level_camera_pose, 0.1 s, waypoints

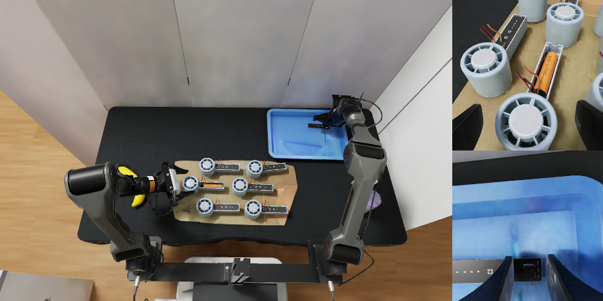R 438 987 642, 2 95 31, 100 0 -8, 25. L -139 932 353, 79 54 27, 31 2 -95, 78. Camera 1013, 0 89 46, 100 0 0
R609747410502595531600500492025 L465733338579554527531502405078

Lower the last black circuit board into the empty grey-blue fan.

R609748410502595531600500492024 L465733338579555527531502405077
